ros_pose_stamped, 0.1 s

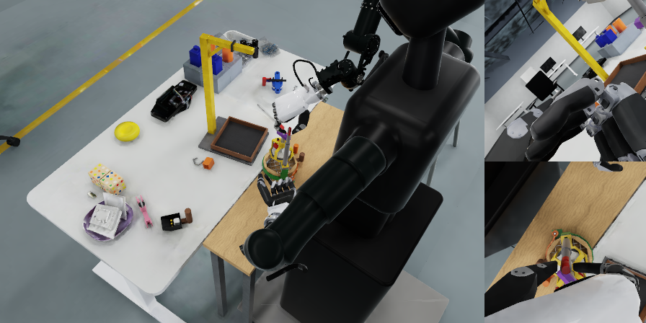R 280 36 229, -15 16 -97, 77 64 -1, 16, tips -15 125 191, -16 169 200, -26 128 150, -48 134 143, -69 139 137. L 261 187 181, 97 -22 7, -11 -70 -70, 26, tips 57 132 192, 60 181 201, 60 135 146, 80 139 136, 101 145 128. Camera -145 775 1143, 40 -48 -78, -77 -64 0
right_pose: {position: {x: 0.2799, y: 0.0356, z: 0.2286}, orientation: {x: -0.420, y: -0.901, z: -0.042, w: 0.104}}
right_gripper: {position: 0.0163}
right_thumb: {thumb_x: -0.0147, thumb_y: 0.1248, thumb_z: 0.1906}
right_index: {index_x: -0.0164, index_y: 0.1695, index_z: 0.1997}
right_middle: {middle_x: -0.0263, middle_y: 0.1275, middle_z: 0.1497}
right_ring: {ring_x: -0.0477, ring_y: 0.1339, ring_z: 0.1435}
right_little: {little_x: -0.0688, little_y: 0.1393, little_z: 0.1373}
left_pose: {position: {x: 0.2610, y: 0.1872, z: 0.1815}, orientation: {x: -0.598, y: 0.328, z: -0.703, w: 0.199}}
left_gripper: {position: 0.0262}
left_thumb: {thumb_x: 0.0574, thumb_y: 0.1320, thumb_z: 0.1916}
left_index: {index_x: 0.0601, index_y: 0.1810, index_z: 0.2010}
left_middle: {middle_x: 0.0598, middle_y: 0.1354, middle_z: 0.1461}
left_ring: {ring_x: 0.0797, ring_y: 0.1393, ring_z: 0.1362}
left_little: {little_x: 0.1006, little_y: 0.1446, little_z: 0.1283}

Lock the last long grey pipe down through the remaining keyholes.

right_pose: {position: {x: 0.2852, y: 0.0293, z: 0.2362}, orientation: {x: -0.423, y: -0.899, z: -0.049, w: 0.105}}
right_gripper: {position: 0.0221}
right_thumb: {thumb_x: -0.0147, thumb_y: 0.1254, thumb_z: 0.1905}
right_index: {index_x: -0.0164, index_y: 0.1691, index_z: 0.1996}
left_pose: {position: {x: 0.2610, y: 0.1872, z: 0.1815}, orientation: {x: -0.598, y: 0.328, z: -0.704, w: 0.200}}
left_gripper: {position: 0.0299}
left_thumb: {thumb_x: 0.0574, thumb_y: 0.1326, thumb_z: 0.1914}
left_index: {index_x: 0.0601, index_y: 0.1802, index_z: 0.2009}
